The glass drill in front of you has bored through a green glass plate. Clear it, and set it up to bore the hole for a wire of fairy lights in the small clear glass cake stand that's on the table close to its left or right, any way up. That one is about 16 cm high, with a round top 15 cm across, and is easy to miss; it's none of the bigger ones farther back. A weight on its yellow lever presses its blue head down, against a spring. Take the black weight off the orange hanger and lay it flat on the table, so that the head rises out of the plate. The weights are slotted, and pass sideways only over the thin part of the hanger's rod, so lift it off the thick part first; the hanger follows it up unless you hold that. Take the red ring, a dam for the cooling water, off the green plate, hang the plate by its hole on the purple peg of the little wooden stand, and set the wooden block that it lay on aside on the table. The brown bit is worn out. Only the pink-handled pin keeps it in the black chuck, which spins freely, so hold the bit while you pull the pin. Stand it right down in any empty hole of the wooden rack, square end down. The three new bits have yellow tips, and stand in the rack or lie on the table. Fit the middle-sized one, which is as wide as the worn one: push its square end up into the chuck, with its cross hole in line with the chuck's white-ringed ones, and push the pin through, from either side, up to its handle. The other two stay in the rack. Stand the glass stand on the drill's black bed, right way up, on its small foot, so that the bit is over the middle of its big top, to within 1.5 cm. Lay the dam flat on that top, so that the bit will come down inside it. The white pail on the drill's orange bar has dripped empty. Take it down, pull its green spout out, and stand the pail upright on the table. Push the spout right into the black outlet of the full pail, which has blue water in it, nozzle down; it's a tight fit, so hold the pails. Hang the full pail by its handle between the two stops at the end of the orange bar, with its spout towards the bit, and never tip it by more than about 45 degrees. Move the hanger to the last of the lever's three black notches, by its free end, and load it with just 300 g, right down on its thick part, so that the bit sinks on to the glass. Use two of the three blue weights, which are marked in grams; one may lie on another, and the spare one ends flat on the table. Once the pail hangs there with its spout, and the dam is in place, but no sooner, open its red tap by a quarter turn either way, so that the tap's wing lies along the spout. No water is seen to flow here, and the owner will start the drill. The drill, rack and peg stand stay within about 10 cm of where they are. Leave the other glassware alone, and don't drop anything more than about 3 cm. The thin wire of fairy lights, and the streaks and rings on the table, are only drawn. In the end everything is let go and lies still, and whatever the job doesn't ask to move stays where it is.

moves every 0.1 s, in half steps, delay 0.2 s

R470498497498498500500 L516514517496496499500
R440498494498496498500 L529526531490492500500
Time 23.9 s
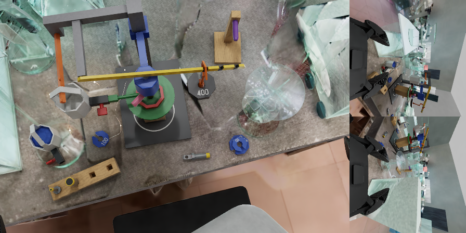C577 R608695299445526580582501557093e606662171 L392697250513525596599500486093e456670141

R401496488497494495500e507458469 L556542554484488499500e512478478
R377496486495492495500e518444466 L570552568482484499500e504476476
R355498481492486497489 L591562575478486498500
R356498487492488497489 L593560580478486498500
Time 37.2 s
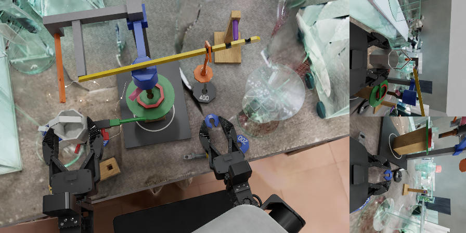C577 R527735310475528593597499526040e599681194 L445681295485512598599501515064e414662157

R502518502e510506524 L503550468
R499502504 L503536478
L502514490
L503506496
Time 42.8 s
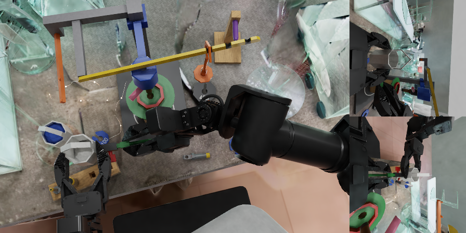C577 R471702284422562487483498598013e598670266 L447694286484514598599501516064e419660149

R554500507 L447494475
R545502507 L412490457
R532502505 L389488446
R516500499 L380508442e488414460
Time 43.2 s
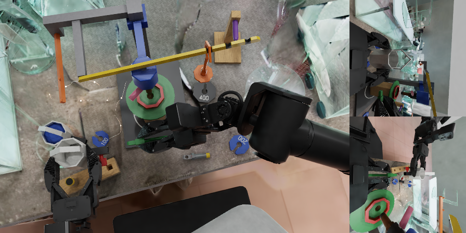C577 R480702286422562488483498598014e606667264 L439693282484513598599500516064e416654147

R506500499 L378526440e510442461
L380560440496496501490
L391584448
L404600454
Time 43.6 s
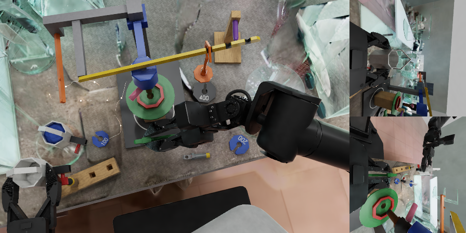C577 R483702287422562488483498599014e609666262 L417695271485513598599500515064e413641141

L410604455
L418600458e535568512
L423594463e536572516
L443574475
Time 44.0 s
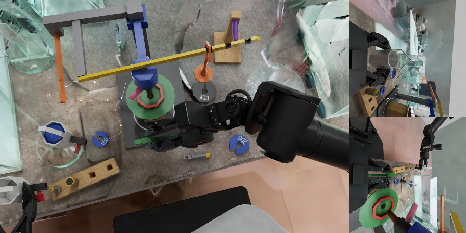C577 R483702287422562488483498599014e609666262 L398714262485514598599500515064e415647142

L464560486
L485546494
L494538497
L500520500
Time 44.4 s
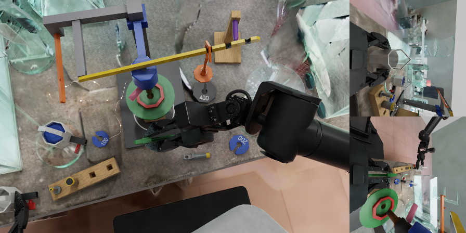C577 R483702287422562488483498599014e609666262 L388728257485515598599501516064e421659146

L502506500
hold
hold
L502500500500500500521
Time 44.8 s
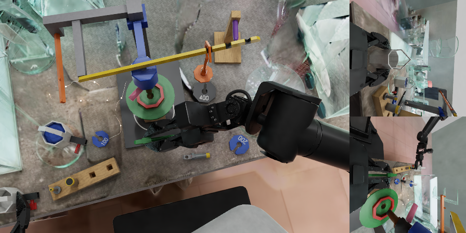C577 R483702287422562488483498599014e609666262 L387732257484515598599501516064e422662147

L502500500500500500521
L502500500500500500519
L502502500500500500509
hold
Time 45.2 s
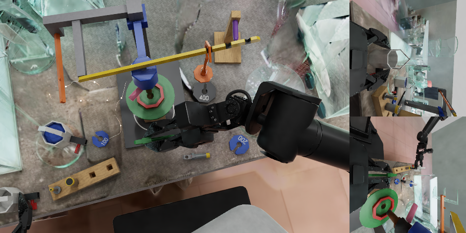C577 R483702287422562488483498599014e609666262 L388732257484515598599501516079e422662147

hold
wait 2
L504494474
L508484451
L511478431
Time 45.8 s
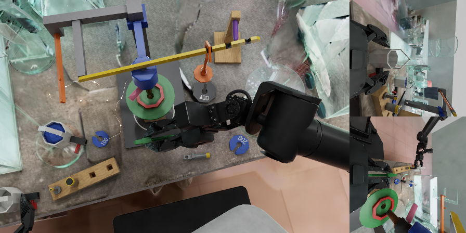C577 R483702287422562488483498599014e609666262 L388732257484514598599501516084e423661147

L514474427
L525466445
L536454465
L537452486
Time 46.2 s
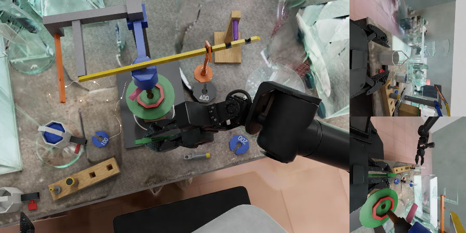C577 R483702287422562488483498599014e609666262 L391727244484515598599501516084e424655140

L529460495e508462473
L534454516e508464477
L538444526
L551424547
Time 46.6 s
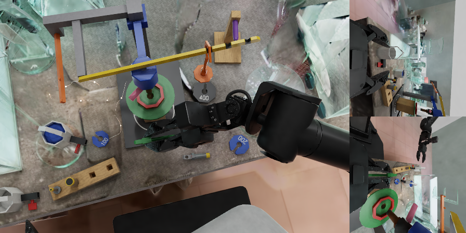C577 R483702287422562488483498599014e609666262 L398720241484515598599501516084e425647135

L560414558
L557442574494510499500
L546480578486516500500
L532524590478524500500e436500546
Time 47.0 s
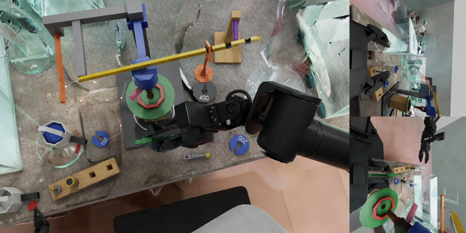C577 R483702287422562488483498599014e609666262 L408706251484516597599501516084e423638132

L526554601471532501500e422514572
L517560608471532503500
L516556612471532503500
L515550596475528502500
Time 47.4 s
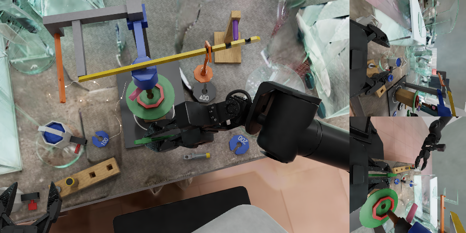C577 R483702287422562488483498599014e609666262 L415715269501535594600502499084e410637143

L511538581481524503500
L506530552486516502500
L502518537491510503500e488512539
L501510516e498512514
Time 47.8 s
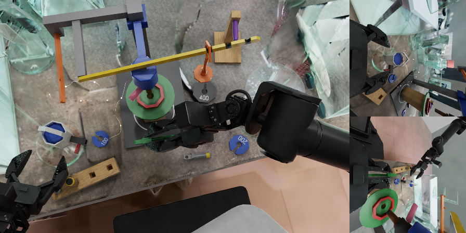C577 R483702287422562488483498599014e609666262 L417725286516551585598501481084e396639163

L501498508
hold
hold
R512502500498502500490 L505512517
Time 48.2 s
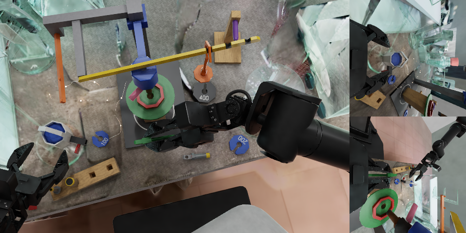C577 R483702287422562488483498599014e610666262 L418727289518553583597501478084e395641167

R524502500 L508524536
R518502501 L511528546
R506500501 L512528551500502498500
L511520542
L507514533
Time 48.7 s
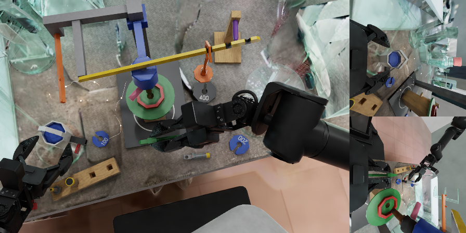C577 R486702287422562488484499599014e612665261 L419732296519554582597501477084e396649171

L503508517502500500460
L501502506500500500460
L500500500500500500460
L500500500500500500460
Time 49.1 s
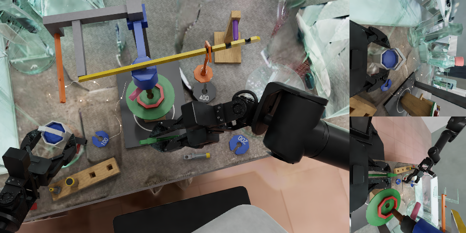C577 R486702287422562488484499599014e612665261 L421734301519553582597501477071e399655174

L500498500500500500460
L500498500500500500460
L502474500
L502450500
